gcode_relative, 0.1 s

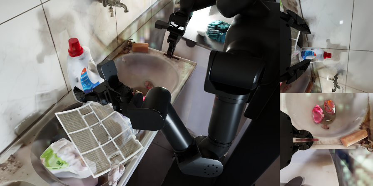R 393 -303 25, 11 0 -99, 1 -100 0, 11. L 480 325 284, 93 -27 -26, -27 -96 1, 105. Camera 1 770 868, 34 -60 -72, -87 -49 0

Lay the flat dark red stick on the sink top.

T1 G91 G1 X0.0 Y-0.6 Z-2.8 A0.0 B0.0 C0.0 S0.0
